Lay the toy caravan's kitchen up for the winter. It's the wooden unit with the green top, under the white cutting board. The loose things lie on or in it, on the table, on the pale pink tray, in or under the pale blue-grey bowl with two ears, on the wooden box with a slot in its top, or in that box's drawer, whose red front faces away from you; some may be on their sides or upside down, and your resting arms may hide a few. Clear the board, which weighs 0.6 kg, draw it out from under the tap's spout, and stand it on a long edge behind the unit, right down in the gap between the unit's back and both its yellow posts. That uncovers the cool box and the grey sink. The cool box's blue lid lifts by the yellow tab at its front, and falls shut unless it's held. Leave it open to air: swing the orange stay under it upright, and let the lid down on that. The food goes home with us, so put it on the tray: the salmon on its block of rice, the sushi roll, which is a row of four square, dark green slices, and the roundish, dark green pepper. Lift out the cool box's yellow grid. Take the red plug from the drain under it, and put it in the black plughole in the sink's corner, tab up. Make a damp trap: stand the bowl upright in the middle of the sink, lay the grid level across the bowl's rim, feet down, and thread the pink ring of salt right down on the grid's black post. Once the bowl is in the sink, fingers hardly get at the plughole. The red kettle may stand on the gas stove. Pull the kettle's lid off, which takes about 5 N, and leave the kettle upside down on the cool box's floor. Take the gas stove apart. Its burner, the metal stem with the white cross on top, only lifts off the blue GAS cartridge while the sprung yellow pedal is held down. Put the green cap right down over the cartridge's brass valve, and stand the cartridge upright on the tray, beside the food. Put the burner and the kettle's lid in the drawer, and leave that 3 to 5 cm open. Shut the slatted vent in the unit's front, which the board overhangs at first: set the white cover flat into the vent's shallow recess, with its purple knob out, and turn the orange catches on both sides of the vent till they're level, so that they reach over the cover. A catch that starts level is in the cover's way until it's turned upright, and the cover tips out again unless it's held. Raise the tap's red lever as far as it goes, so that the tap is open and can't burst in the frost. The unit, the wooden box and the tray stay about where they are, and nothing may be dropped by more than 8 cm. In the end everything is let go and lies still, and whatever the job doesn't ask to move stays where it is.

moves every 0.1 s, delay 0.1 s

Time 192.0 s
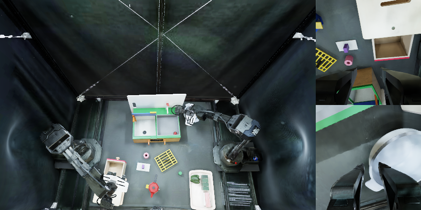C565 R563802362504599510530489595022 L455758264510594533597498476038

R501502499 L500502499
R502501499 L500502499
R501501499 L501502499
L500502499
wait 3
R501501499
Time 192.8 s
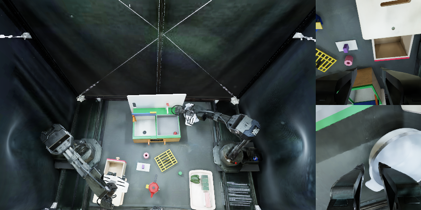C565 R563802362504599510530489595022 L455758263510594534597499476038

hold
R501501499500500500478
R501501499500500500478
R500500500500500500490
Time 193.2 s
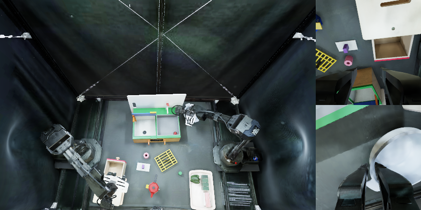C565 R564802362504599510531489595004 L455758263509594534597499476038

hold
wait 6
R500490500
R500480500
R495463490
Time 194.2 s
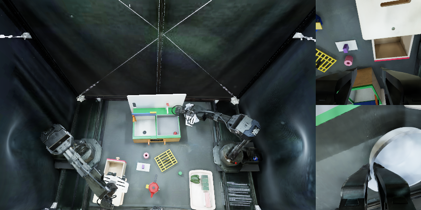C565 R565801361506599508531490595004 L455758263509594534597499476038

R488450481
R481445462502499503496
R476445446501498503496
R474445438501497502496
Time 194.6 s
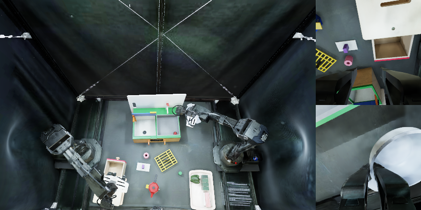C565 R563787352506599509533489594004 L455758263509594534597499476038

R474445437501496502496
R471455448501485502496
R469464459501474502496
R469480479500465503496
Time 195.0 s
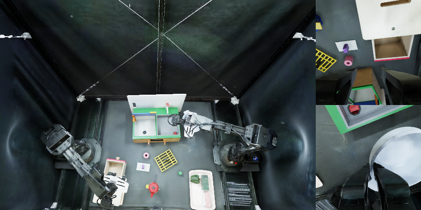C565 R554771333506599510524489597004 L455758263509594534597499476038

R471493494500461502496
R472501503500461502496
R472503505500461502496
R471503505500460502496
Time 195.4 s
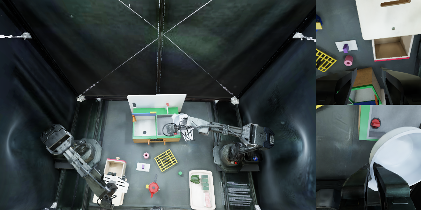C565 R547770330501599510476490597004 L455758263509594534597499476038

R471503505500460502496
R473504505500463502496
R474504506500465503496
R481515509500477502496
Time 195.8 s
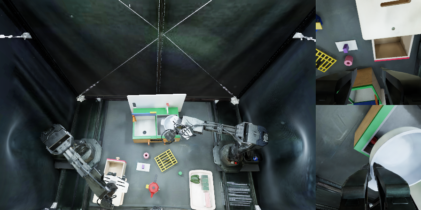C565 R539773331496600508433491574004 L455758263509594534597499476038

R486523512500487502496
R492527513500495502496
R497529511
R498523508
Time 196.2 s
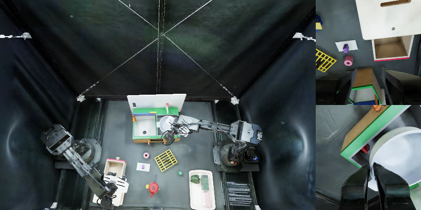C565 R535781336494600507422490562004 L455758263509594534597499476038

R499518505
R498509502
R499504500
hold
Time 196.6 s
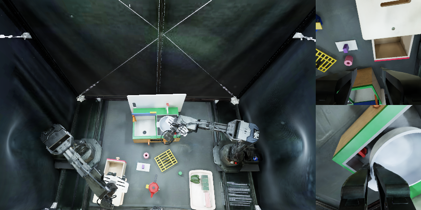C565 R535786338493599507422490562004 L455758263509594534597499476038

hold
R499501499499498500514
R500501499499499500514
R499500499499499500511
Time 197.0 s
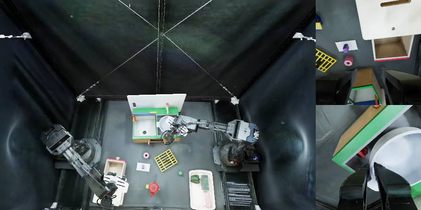C565 R535786338493600507422490562011 L455758263509594534597499476038

hold
hold
hold
hold
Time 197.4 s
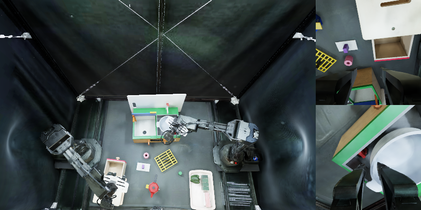C565 R535787337493600507422491561017 L455758263509594534597499476038

hold
hold
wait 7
R501491499
R501482498
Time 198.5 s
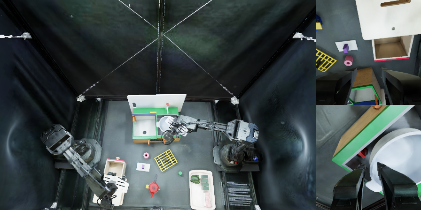C565 R535786337493600506421491561017 L455758263509594534597499476038

R498473487499497501500
R495469476497494502500
R486485454494488502507
R478504437491483502507
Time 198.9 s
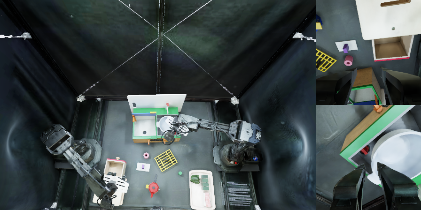C565 R535780333494600503419493559019 L455758263509594534597499476038

R475516427490480501508
R474521426489480500505
R477519434490482501506
R481517442491484501500
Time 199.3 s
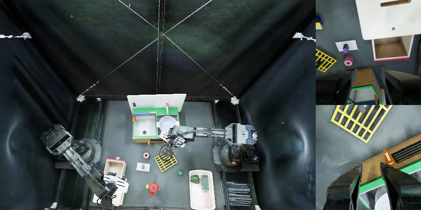C565 R527784310493599490408498540029 L455758263509594534597499476038

R486512457493488501500
R490508467495492500500
R494504481497496500500
R497502490
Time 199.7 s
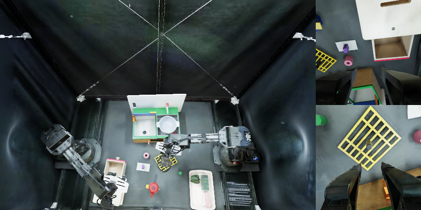C565 R522788297495598481404500528031 L455758263509594534597499476038

R499500494
R500499495
R500500495
R500500495
R500500495
R500499495
R500500495
R500500496
R500500496
R500499496
R500500496
R500499496
R500500496
R500500496
R500500497
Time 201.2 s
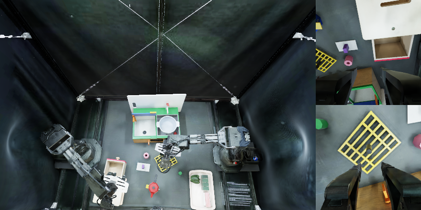C565 R522789296495598480404501527031 L455758263509594534597499476038

hold
hold
hold
R500510497501499500500
R500519494
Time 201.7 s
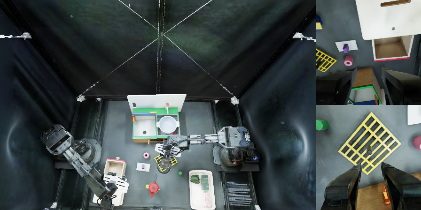C565 R522789295495598480404500526031 L455758263509594534597499476038

R501529492
R503535493
R503530494
R505525496
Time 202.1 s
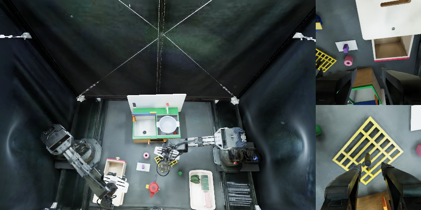C565 R520798293494598481403499525031 L455758263509594534597499476038

R505515498
R505509499
R505505499
R506504500
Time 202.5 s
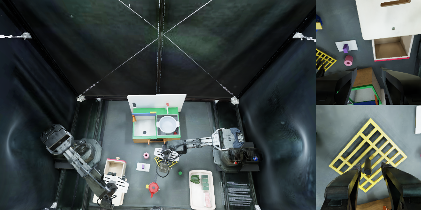C565 R520801292494598481403499526031 L455758263509594534597499476038

R506504500
R505503500
R505503500
R505503500
R505503500
R505503500
R505503500
R505503500
R503502500
R502501500
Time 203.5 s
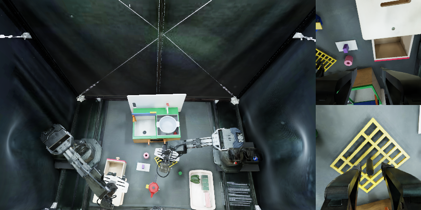C565 R521802292495598481403500526031 L455758263509594534597499476038

hold
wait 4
R500500500500499500468
R500500500500499500468
R500500500500500500483
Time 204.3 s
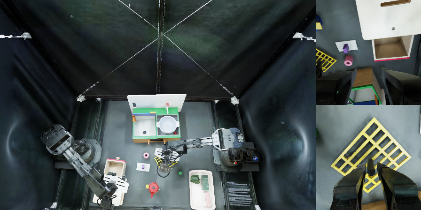C565 R521802292495598481403500525014 L455758263509594534597499476038

R500500500499500500489
R500500500500500500489
R500500500500500500489
hold
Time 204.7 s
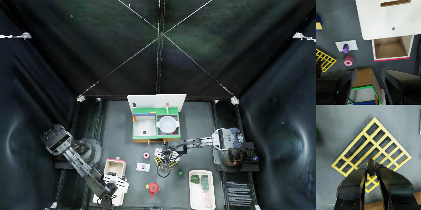C565 R521802292495598481403500525011 L455758263509594534597499476038

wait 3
R500491500
R500482500
R499465506500502501490
R496448513500505502490
R495437528500510503490
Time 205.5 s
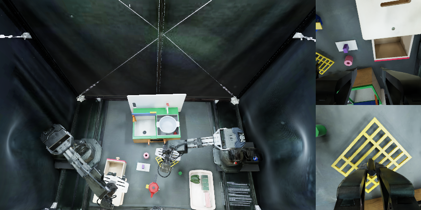C565 R523797292498598481403503525011 L455758263509594534597499476038

R496432543500514503490
R497431552501517503490
R499430554501518503490
R500437557501518503490
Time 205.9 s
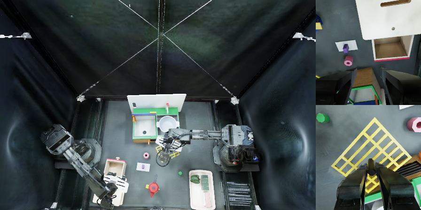C565 R523776304495598481408503539011 L455758263509594534597499476038

R500443563501518503490
R502463571501518502490
R502480577500518502490
R503498574500516502490
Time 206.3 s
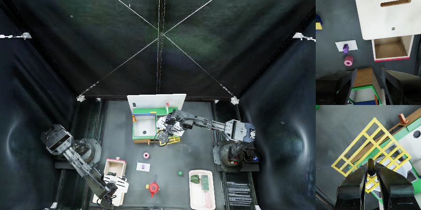C565 R523761325490598483418502557011 L455758263509594534597499476038

R502507567500514502490
R500518541501509502490
R499526521501504502490
R498525507
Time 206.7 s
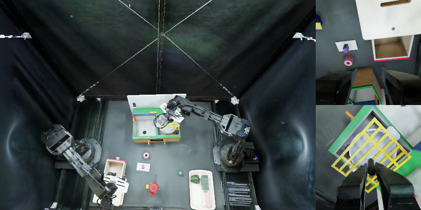C565 R524765344487598485427501568011 L455758263509594534597499476037

R499521504
R500511503
R500505503
R499501503
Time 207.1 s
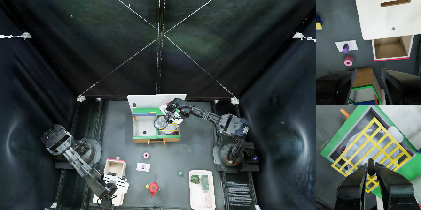C565 R524772345487598486427500568011 L455758263509594534597499476037

R499500503
R500500503
R500499503
R500499503
R500500503
R500500502
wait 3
R500499502
R500499503
hold
R500502502
R500506502
R500505502
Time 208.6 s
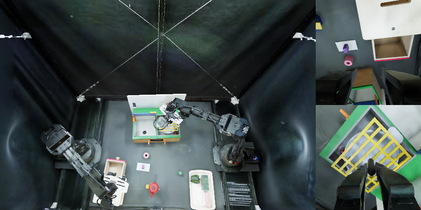C565 R524773345487598486427500568011 L455758263509594534597499476037

R500506502
R500507502
R501507502
R501507502
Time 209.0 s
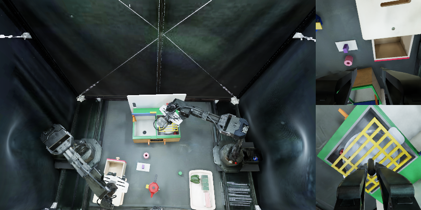C565 R524775345487598486427500568011 L455758263509594534597499476037

R501507503
R500505503
R500503502
R501501502
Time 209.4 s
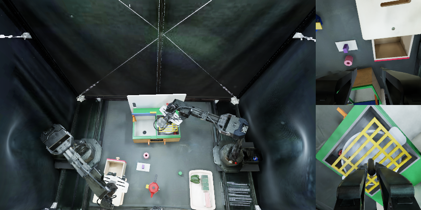C565 R524777345487598486427500568011 L455758263509594534597499476037

R501500502
R500500502500501500517
R500500502500501500517
R501500502500501500513
hold
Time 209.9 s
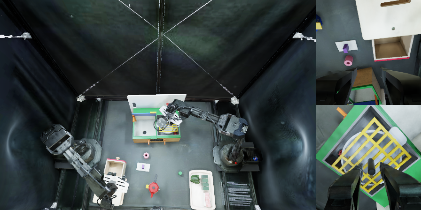C565 R524777345487598486427500568026 L455758263509594534597499476037

hold
hold
hold
hold
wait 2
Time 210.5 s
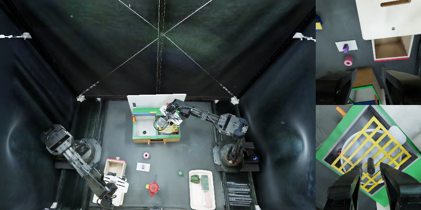C565 R524777346486598486427500568027 L455758263509594534597499476037

hold
R501490501 L510500496500505500500
R503479503 L519500492499510500500
R499468499500507503500 L538499484499519499500
R494459494500513506500 L553498479499526499500
R483472479500524511508 L566499475499532499500
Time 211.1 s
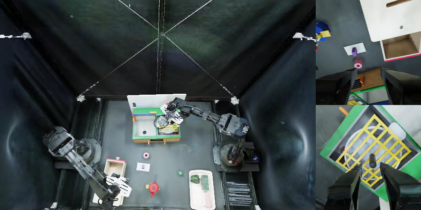C565 R525772345486598485431502572027 L462759260514594532591500459037

R475490466500532514508 L573499472499535498500
R469503455499534515510 L570498474499532498500
R469508451499534515506 L563497477498529498500
R470510453499535515508 L548495483498521498500
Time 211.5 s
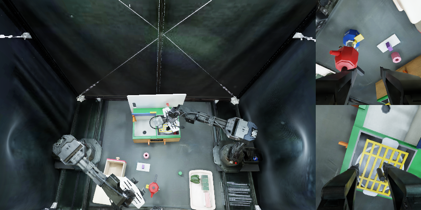C565 R515771333466594495474495596039 L486760250527594522561501421037

R471509455500535515506 L535495488498515498500
R471509455501534515509 L519495493498507498500
R470509454501534515506 L510495497499503498500
R468523449502527513506 L506494499
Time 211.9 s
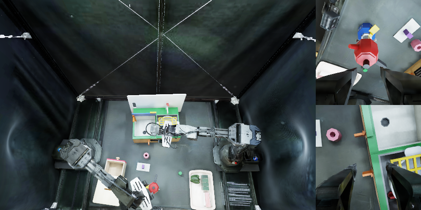C565 R505775318453587514526498597050 L494760248530594518551500414037

R467540447502520510500 L504495500
R471551453503509505500 L503494500
R475552460504500502500 L504494500
R480538472504497501500 L503494500
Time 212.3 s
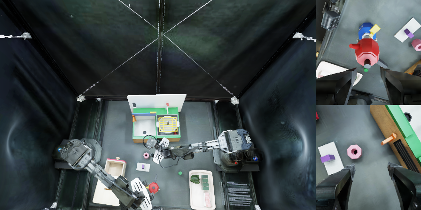C565 R497790304451584524545500589053 L494760248530594518551500414037

R483524478502496502500 L503494500
R488509486501497502500 L503494500
R491500490501497502500 L503494500
R493496493501498502500 L503494501
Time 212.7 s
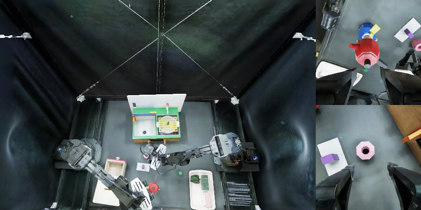C565 R494799299451583525544499590053 L494760248530594518551500414037

R494496493501498502500 L503494500
R494495494501498502500 L503494500
R494495493501498502500 L503494500
R494495493 L503495500
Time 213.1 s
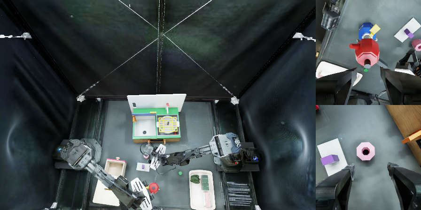C565 R494800299451583526544499590053 L494760248530594518551500414037

R494495493500498502500 L503494500
R495495493500497502500 L503494500
R495495494500498502500 L503494500
R495495494 L503494500
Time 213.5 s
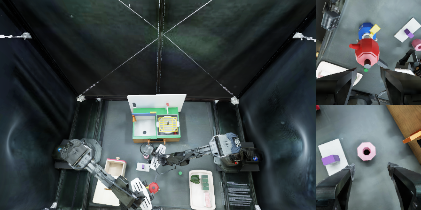C565 R493799299450583525544499590053 L494760248530594518551500414037

R496495494 L503494500
R496495494 L503494500
R496495494 L503494500
R496495495 L503494500
R496495494 L503494500
R496496495 L503494500
R496496496 L503495500
R497497498 L502497501
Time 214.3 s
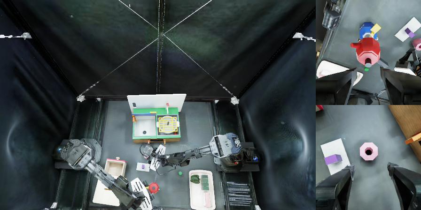C565 R493799298450583525543499590053 L494760247531593518551500414037

R498498498 L501498501
R498498498 L501498502
R499498499 L501498502
R498498498 L501499502
R498498499 L501498502
R499498499 L501498502
R498498499 L501498502
R499498499
R498498499 L500498501
R498498499
R498498499
R499498499
R494505501 L502505502499498500500
R489513503 L505512503499496500500
R485520506 L506518505500496500500
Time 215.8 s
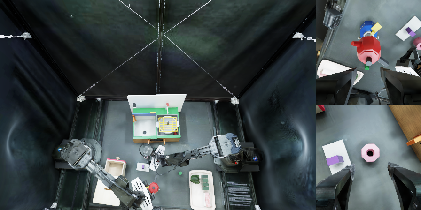C565 R492800297449582525542499591053 L495759248532593517551498414037

R484524509 L506524505
R486519511 L504524505
R489515511 L503521505
R493508509 L501515504
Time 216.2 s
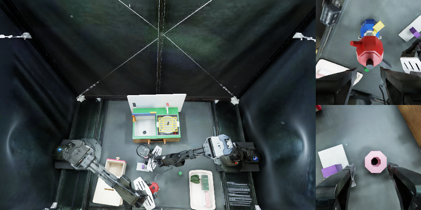C565 R487808298449582524541499591053 L498765249532593517553498415037

R496503506 L499510503
R498501505 L498508502
R498501505 L498507502
R498500505 L498507502
R499500505 L498507502
R499500505 L498507502
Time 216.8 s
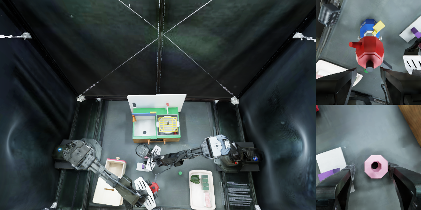C565 R486808298449582524541499591053 L498766249532593518553498415037

R499500505 L498505502
R499500505 L499502501
R499500505
R499500505
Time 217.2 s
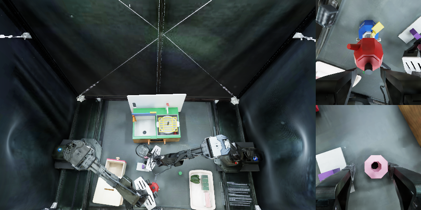C565 R486808298449582524541499591053 L498767249531593518553499415037

R499500505
R499501505
R499500504
R499499503
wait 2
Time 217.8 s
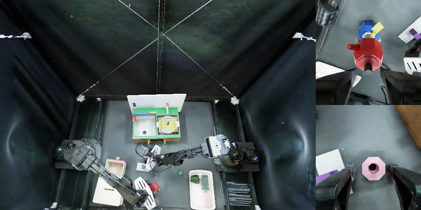C565 R486808300449582525542499591053 L498768249531593518554499416037

hold
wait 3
R500500500501500500460 L500500500500500500463
R500500500501500500460 L500501499500500500463
R501501500500500500461 L499501500500500500477
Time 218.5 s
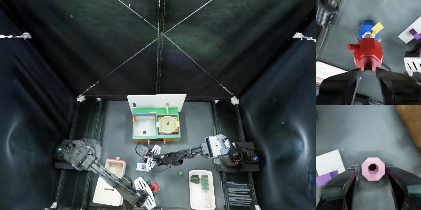C565 R486808300449582525542499591036 L498768249531593518554499416018

R500500500500500500467 L500500500500500500488
R501500499500500500467 L500501500500500500488
R501500499500500500467 L499500500500501500488
hold
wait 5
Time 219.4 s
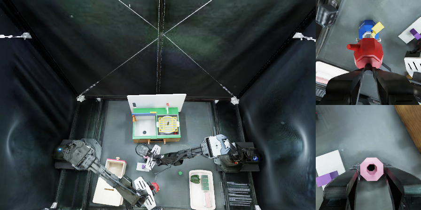C565 R486808300448582525542499591033 L498768249531593518554499416013

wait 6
R500490500
R501480501
R506460509500507500490
R509443516500513502490
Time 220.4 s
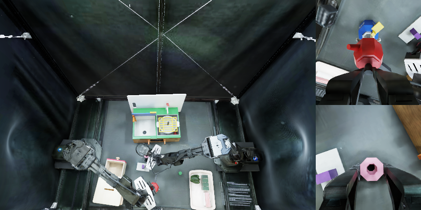C565 R487806300451583526544498590033 L498768249531593518553499415013

R519433529500524502490
R526430539500531503490
R532430548500536503490
R534432551500536502490
